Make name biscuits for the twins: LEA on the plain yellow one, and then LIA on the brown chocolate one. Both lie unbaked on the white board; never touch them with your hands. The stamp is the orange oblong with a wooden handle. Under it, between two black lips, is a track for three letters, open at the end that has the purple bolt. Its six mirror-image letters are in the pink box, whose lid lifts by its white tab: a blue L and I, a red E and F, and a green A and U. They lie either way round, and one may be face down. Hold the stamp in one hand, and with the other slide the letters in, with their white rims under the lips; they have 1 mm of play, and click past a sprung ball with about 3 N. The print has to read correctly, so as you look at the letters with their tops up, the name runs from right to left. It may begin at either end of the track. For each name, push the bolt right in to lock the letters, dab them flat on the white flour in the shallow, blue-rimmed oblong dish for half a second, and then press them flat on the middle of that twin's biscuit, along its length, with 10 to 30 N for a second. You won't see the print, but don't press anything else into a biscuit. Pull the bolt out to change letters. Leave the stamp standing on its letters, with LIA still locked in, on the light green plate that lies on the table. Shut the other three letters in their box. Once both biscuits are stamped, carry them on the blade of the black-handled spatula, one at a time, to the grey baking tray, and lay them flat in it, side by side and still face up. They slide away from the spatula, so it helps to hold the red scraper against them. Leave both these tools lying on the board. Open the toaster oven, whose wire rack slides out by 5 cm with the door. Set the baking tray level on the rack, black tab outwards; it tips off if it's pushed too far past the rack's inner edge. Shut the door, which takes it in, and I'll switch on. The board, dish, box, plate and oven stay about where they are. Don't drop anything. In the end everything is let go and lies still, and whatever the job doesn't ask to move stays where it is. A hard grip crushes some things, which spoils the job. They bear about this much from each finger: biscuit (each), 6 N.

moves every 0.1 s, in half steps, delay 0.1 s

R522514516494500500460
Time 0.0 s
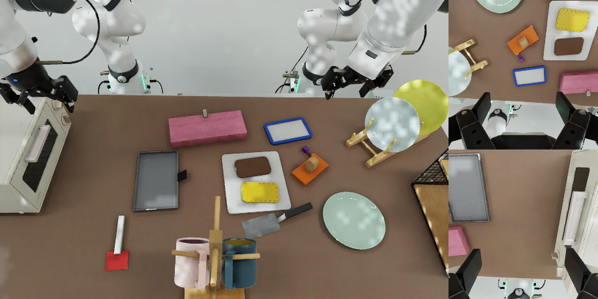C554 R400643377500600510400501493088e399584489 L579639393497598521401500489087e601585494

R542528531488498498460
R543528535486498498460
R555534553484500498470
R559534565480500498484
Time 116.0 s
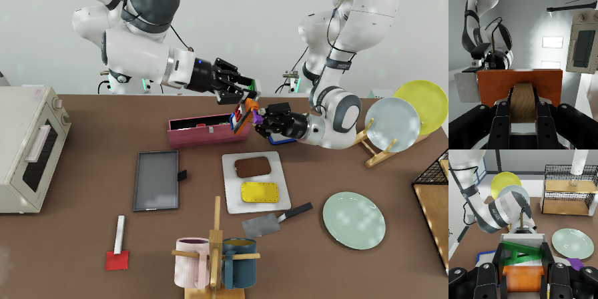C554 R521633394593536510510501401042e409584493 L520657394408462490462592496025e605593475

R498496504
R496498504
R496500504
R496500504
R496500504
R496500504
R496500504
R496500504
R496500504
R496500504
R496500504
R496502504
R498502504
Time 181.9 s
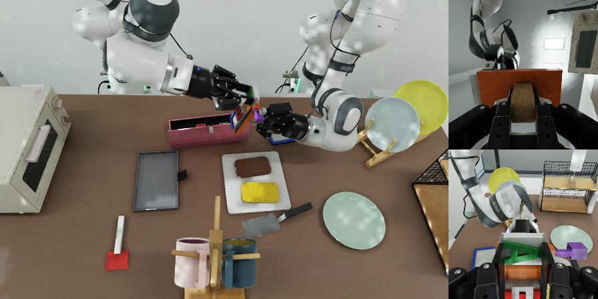C554 R521637394593536509510500400042e409584493 L520656393408461492461592494025e609594474

R508468510 L498506500
R504484510 L500504498
R502494512
R502494512
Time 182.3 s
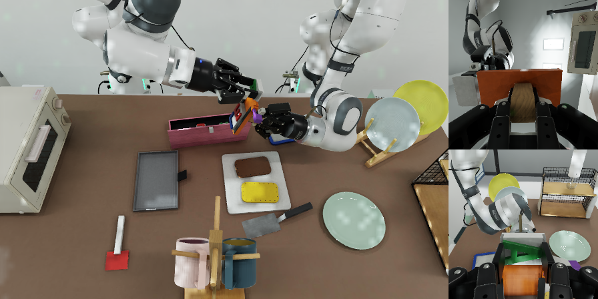C554 R522632393593535509510499400042e409584493 L520656393408461492462592494025e609594474

R502494512
R500494512
R500496510
R498498506
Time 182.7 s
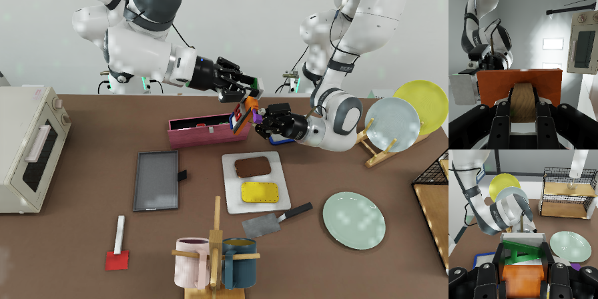C554 R523632394593535509510499401042e409584494 L520656393408461492462592494025e609594474

R496502504
R494506502
R494508500
R494506500
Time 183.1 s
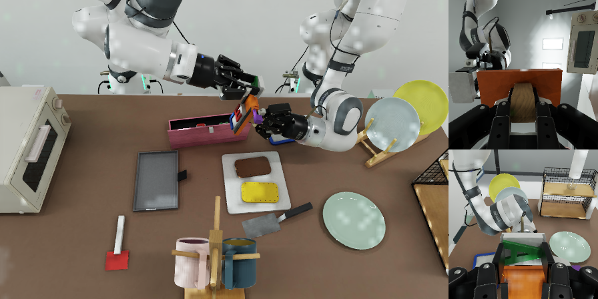C554 R523631395593536508509498400042e409584495 L520657393408462492462592494025e609594474

hold
hold
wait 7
R472492500500502500490
R444482499498504498490
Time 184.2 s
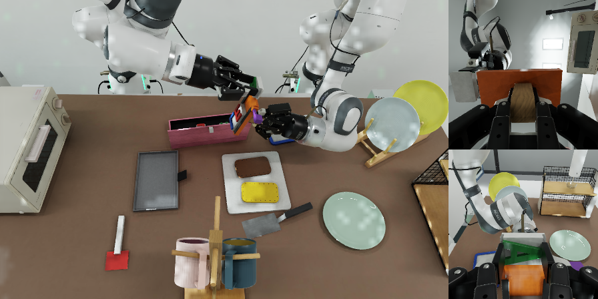C554 R522632395593536508509499400042e408583496 L520656393408462493462592494025e609594474

R444482501
R434488525
R431498547500498500490
R423508563500498502490
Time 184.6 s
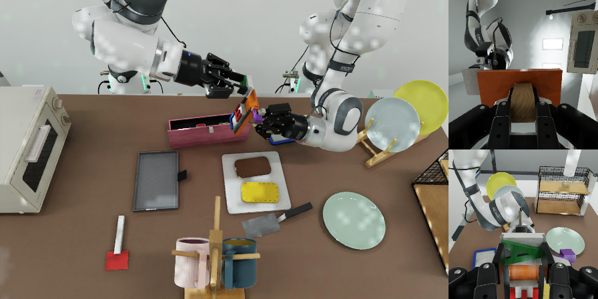C554 R515630395593536506507498400042e406583499 L520656393408462493462592494025e609594474

R439508553
R441526551498498512490
R443542549496496522490
R443554547496496528490
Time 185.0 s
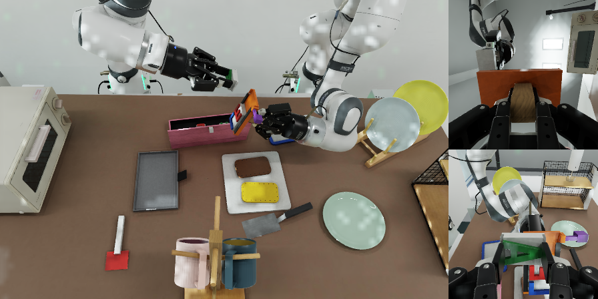C554 R505633403591541506508497400042e403581509 L520656393408462493462592494025e609594474

R441564543495496532490
R441570541497498538490
R451560533497500534490
R453562531497500536490
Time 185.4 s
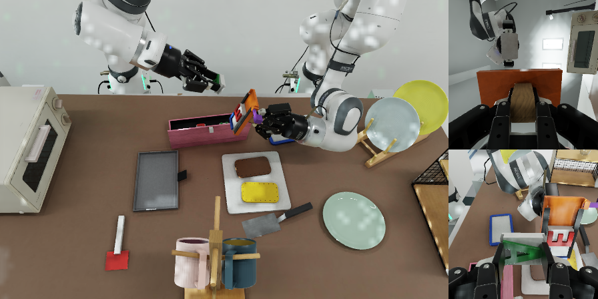C554 R498642408584554507511496401042e402581514 L520656393408462493462592494025e609594474

R453568531495500538490
R458562525495502536490
R454564527495502536490
R450568529495502538490
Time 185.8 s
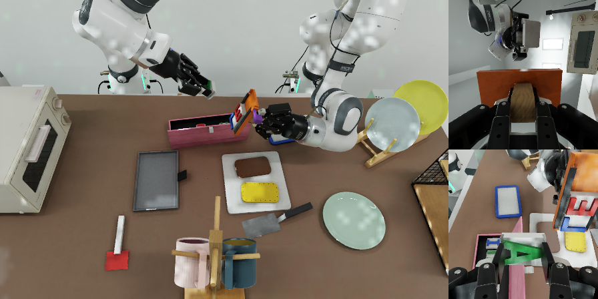C554 R492652413573568507514496401042e402582518 L520656393408462493462592494025e609594474

R454560525495502536490
R452564527495502538490
R450566527493502540490
R456558523493502536490
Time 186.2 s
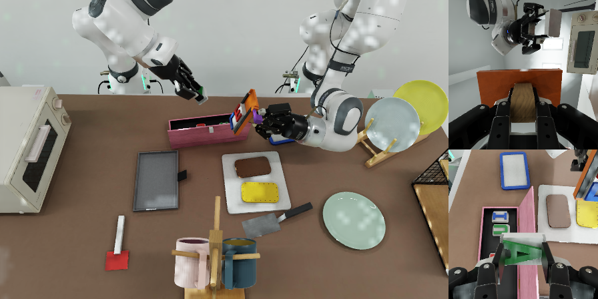C554 R484663418557582507517496401042e402582523 L520656393408462493462592494025e609594474

R452562525493502536490
R448566527493502538490
R452558523493502536490
R450562525493502538490
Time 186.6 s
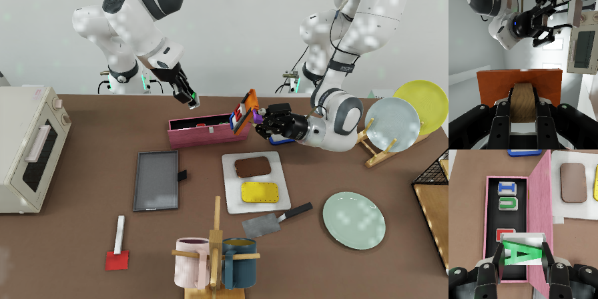C554 R479672422544590506519497402042e403583525 L520656393408462493462592494025e609594474

R448564525491502540490
R452558521491502536490
R452562521491502536490
R450566523491502538490
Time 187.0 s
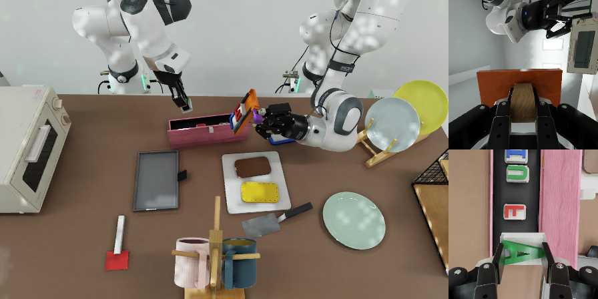C554 R472683427524597503521498402042e405583528 L520656393408462493462592494025e609594474

R452562519491502536490
R458570511492502530490
R466574503494502524490
R470576498494502520490
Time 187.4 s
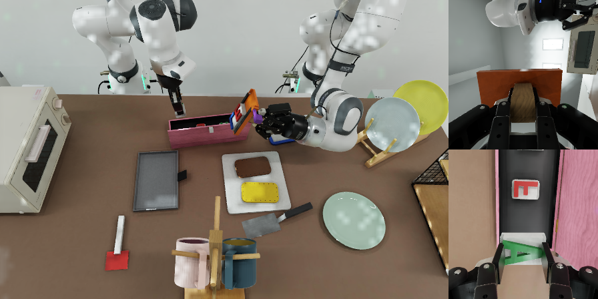C554 R466693431510599501521499402042e407584529 L520656393408462493462592494025e609594474

R480566494496502516490
R492560488498502510490
R502552484500500506490
R506546480
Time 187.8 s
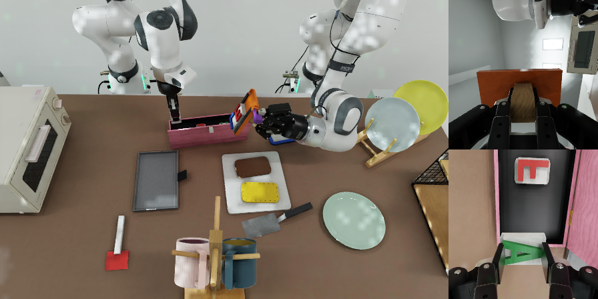C554 R462703432503600498522497402042e409583527 L520656393408462493462592494025e609594474

R508542480
R510536482
R510530482
R510528484
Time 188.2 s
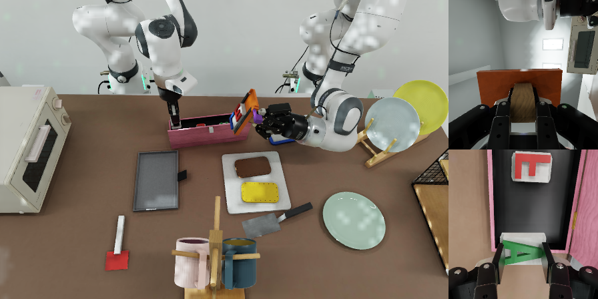C554 R462707431502600498522498403042e410583523 L520656393408462493462592494025e609594474

R508526484
R508526486
R508522486
R508516488
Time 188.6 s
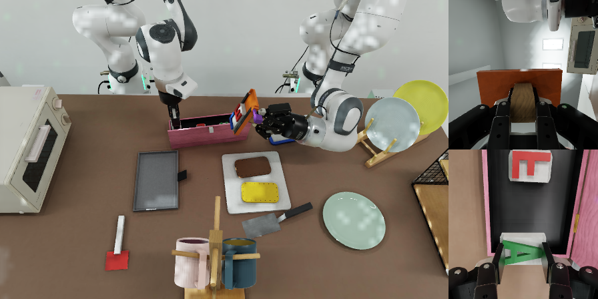C554 R462711430502600498522498403042e410582520 L520656393408462493462592494025e609594474

R508512488
R508508488
R508506488
R508506488
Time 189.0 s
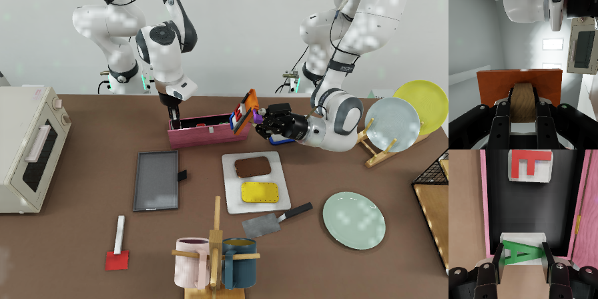C554 R462711430502600499522498402042e411582518 L520656393408462493462592494025e609594474

R510506490
R510504492
R510500492
R508496494
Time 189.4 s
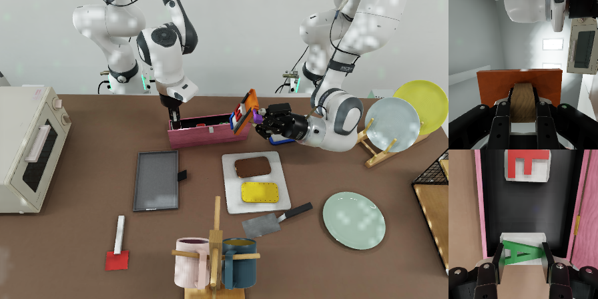C554 R463712429501600498521498402042e411582517 L520656393408462493462592494025e609594474

R504496496
hold
R498498504
R496498504
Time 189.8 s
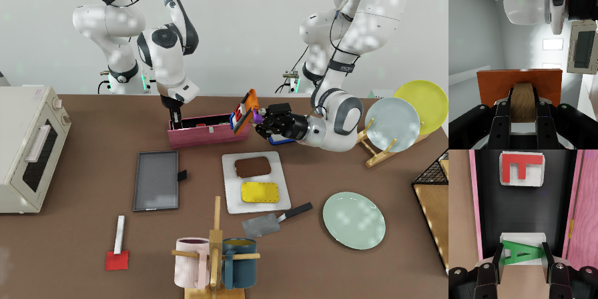C554 R464712428502600498521498402042e411582516 L520656393408462493462592494025e609594474

R496498504
R496498504
R496498504
R496498504
R498498502
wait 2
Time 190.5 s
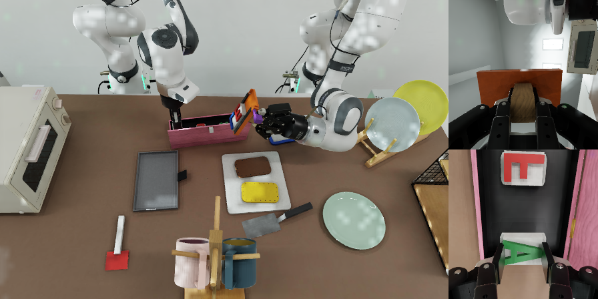C554 R463712428502600499522499402042e411582516 L520656393408462493462592494025e609594474

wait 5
R498510502
R498518502
R498526502
R500526502
R502532502
R504536500
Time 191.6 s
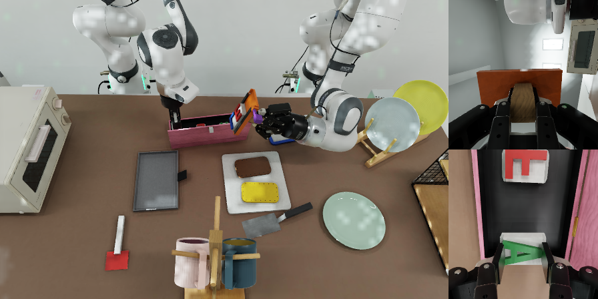C554 R463713429501600499522499402042e411582515 L520656393408462493462592494025e609594474

R506538500
R506542500
R508542500
R508536498
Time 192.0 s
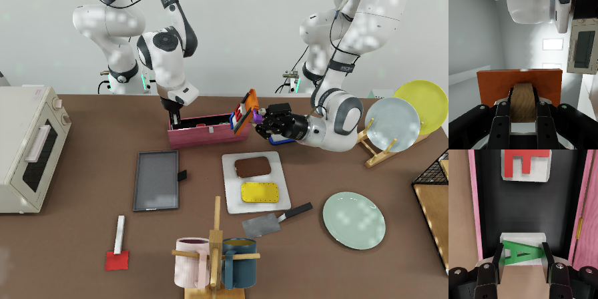C554 R462716429500600499522499402042e411582513 L520656393408462493462592494025e609594474

R506528498
R506522498
R504518498
R504518496
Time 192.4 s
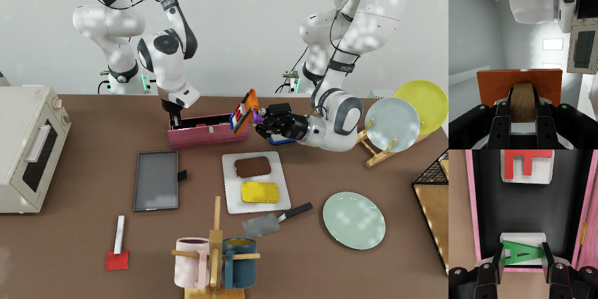C554 R463717429501600499522499402042e412582511 L520656393408462493462592494025e609594474

R504518496
R504518498
R502514500
R502508500
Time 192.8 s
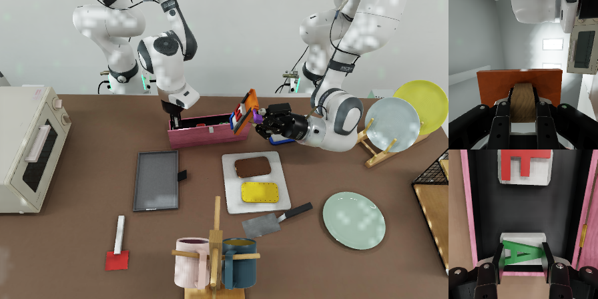C554 R463719429502600499521498402042e412582510 L520656393408462493462592494025e609594474

hold
hold
hold
R500500500500502500514
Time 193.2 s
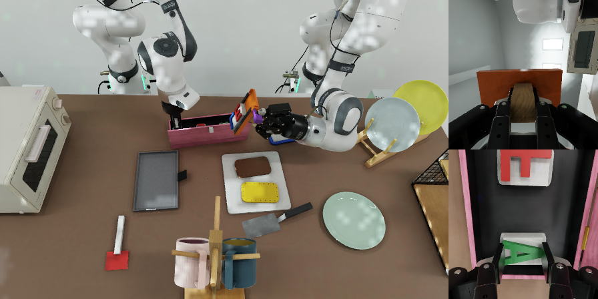C554 R463719429502600499521498402042e412582509 L520656393408462493462592494025e609594474

R500500500500500500512
R500500500500500500512
R500500500500500500506
hold
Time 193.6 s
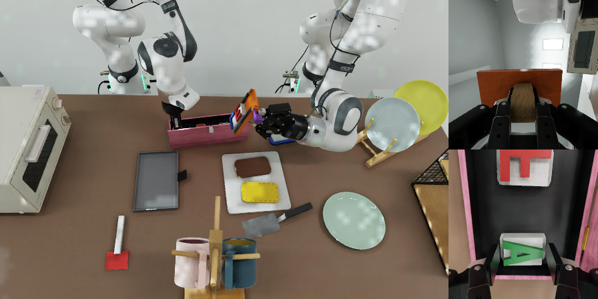C554 R463720429502600499521498402054e412582509 L520656393408462493462592494025e609594474

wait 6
R500468502
R500436504
R500392510
R502352518
R518336512500498482500
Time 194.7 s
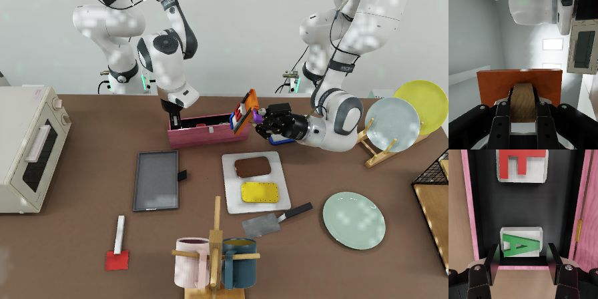C554 R463714428501600499520499402054e411582513 L520656393408462493462592494025e609594474

R534334507503498468500
R546358495505498456500
R552386485509498448500
R560408479511498444500
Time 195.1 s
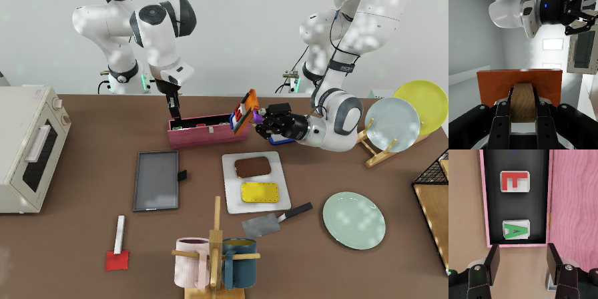C554 R467690425516599498517495402054e407583527 L520656393408462493462592494025e609594474

R564418475513498442500
R568420473513496442500
R574418471513496440500
R579418467513496440500
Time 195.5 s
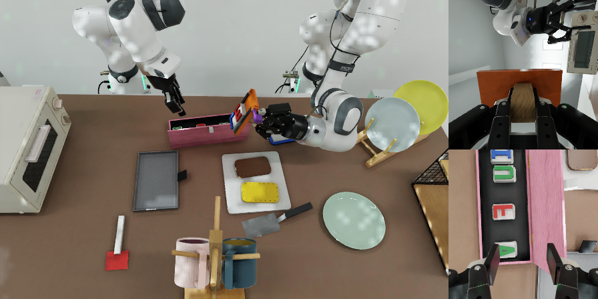C554 R473680420541591501513495401054e403583526 L520656393408462493462592494025e609594474

R579418465513496440500
R579418463511494440500
R577416461511494440500
R577414459509494440500
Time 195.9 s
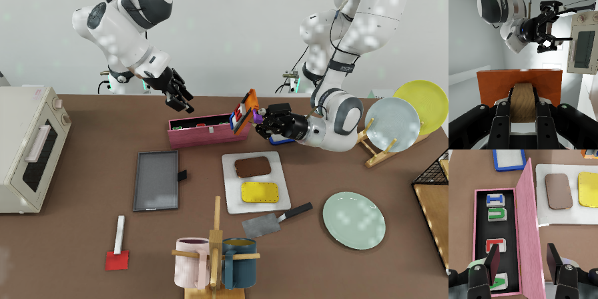C554 R480670415561579503511496401054e401582521 L520656393408462493462592494025e609594474

R575412459509496440500
R575410457509496438500
R575410457507496438500
R579422447505496444500
